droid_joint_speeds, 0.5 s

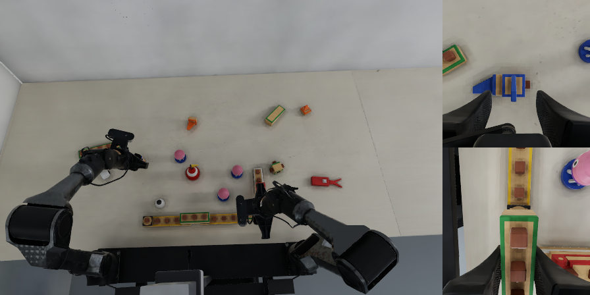R joints 34 74 -23 15 38 -68, 127 -174 70, 0 17 -99, 100 1 0, 31. L joints -9 94 -45 -10 24 18, 332 236 84, 36 -12 -93, -31 -95 1, 51. Camera -40 -48 1013, 40 -3 -92, -5 -100 1

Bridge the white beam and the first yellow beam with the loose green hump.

[0.01, 0.02, 0.01, 0.00, -0.02, 0.00, 1.00, 0.00, 0.00, 0.00, 0.00, 0.00, 0.00, 0.48]
